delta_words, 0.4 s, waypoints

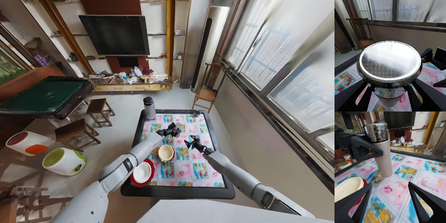R 202 850 395, -62 26 74, 78 13 61, 86. L 109 808 481, 85 27 45, 47 0 -88, 66. Base. Camera 1010, 0 75 66, 100 0 0

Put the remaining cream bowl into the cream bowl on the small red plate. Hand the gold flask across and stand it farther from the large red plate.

R right 15 up 5 away 13 tipaway 5 ccw 2 tipright 2 open 4 L right 28 up 2 near 1 cw 4 close 41 B500500500
